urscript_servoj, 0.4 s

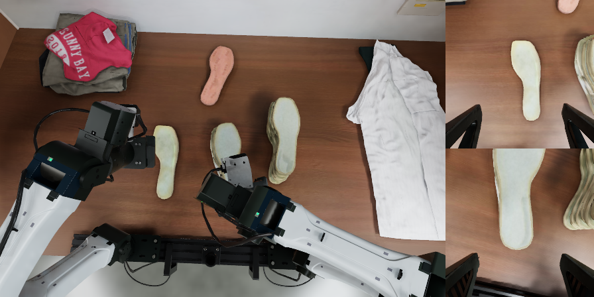R joints 63 70 52 -59 18 46, 151 -62 151, 37 6 -93, 26 -96 5, 80. L joints -22 61 61 -65 -11 -20, 233 191 223, 46 1 -89, 1 -100 0, 80. Camera 43 -25 810, 31 1 -95, 4 -100 0
servoj([1.1063, 1.2143, 0.9120, -1.0374, 0.3220, 0.8001]) # right
rq_move(40) # right
servoj([-0.3871, 1.0721, 1.0703, -1.1373, -0.1898, -0.3422]) # left
rq_move(41) # left

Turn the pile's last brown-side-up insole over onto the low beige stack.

servoj([1.1121, 1.1984, 0.9459, -1.0399, 0.3247, 0.8062]) # right
rq_move(40) # left
